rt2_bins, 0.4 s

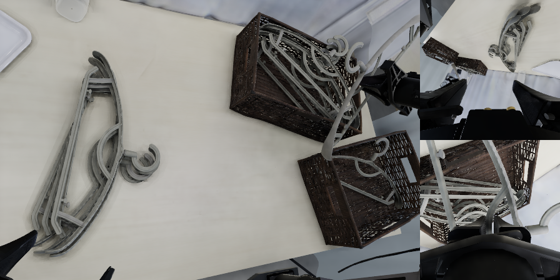R 443 -431 281, 56 12 -82, 39 84 38, 13. L 133 183 246, 60 -57 -57, 50 82 -28, 99. Camera 162 206 684, 26 -45 -85, -8 -89 45

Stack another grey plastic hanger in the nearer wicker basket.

0 94 63 123 170 133 38 255 128 128 128 128 128 128 0
